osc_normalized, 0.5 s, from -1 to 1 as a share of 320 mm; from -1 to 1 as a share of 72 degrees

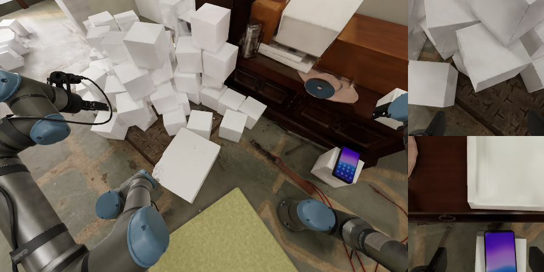R 343 -717 387, 23 -17 -96, -58 -81 0, 88. L 371 500 418, 49 0 -87, -1 -100 0, 87. Camera -21 2 923, 47 4 -88, 4 -100 -3

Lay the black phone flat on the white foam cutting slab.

[-0.222, 0.017, -0.453, 0.013, 0.012, 0.018, -0.99, 0.000, 0.000, 0.000, 0.000, 0.000, 0.000, -0.99]
